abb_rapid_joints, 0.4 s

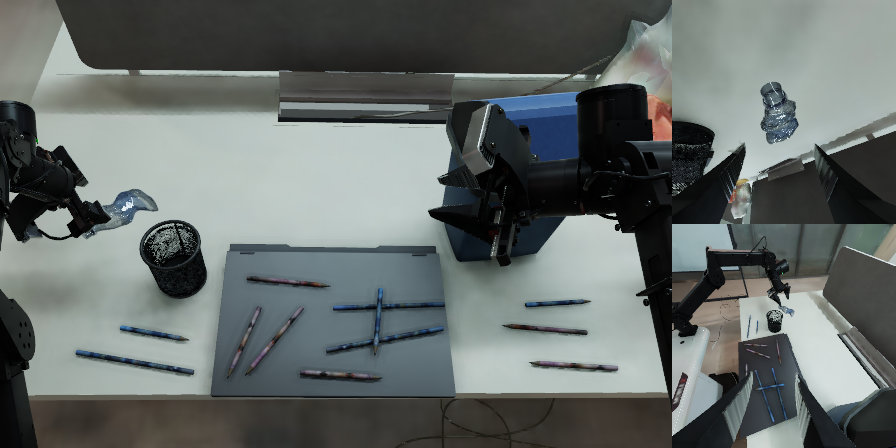R joints 4 105 120 -69 -54 -53, 400 -121 342, 24 83 -50, 97 -26 3, 45. L joints 14 146 143 -69 19 -115, 555 403 80, 37 -24 -90, 76 63 15, 79. Camera -4 -2 856, 57 0 -82, 5 -100 3
T_ROB_R: MoveAbsJ [4.2,104.9,119.6,-69.5,-53.6,-53.1], vmax, fine, tool0;
T_ROB_R: g_MoveTo 45.3;
T_ROB_L: MoveAbsJ [14.1,145.6,143.3,-68.6,18.6,-114.6], vmax, fine, tool0;
T_ROB_L: g_MoveTo 79.1;

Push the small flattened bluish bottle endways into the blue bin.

T_ROB_R: MoveAbsJ [4.2,104.8,119.6,-69.5,-53.6,-53.1], vmax, fine, tool0;
T_ROB_R: g_MoveTo 45.8;
T_ROB_L: MoveAbsJ [12.8,148.4,137.8,-60.1,18.2,-115.8], vmax, fine, tool0;
T_ROB_L: g_MoveTo 77.7;
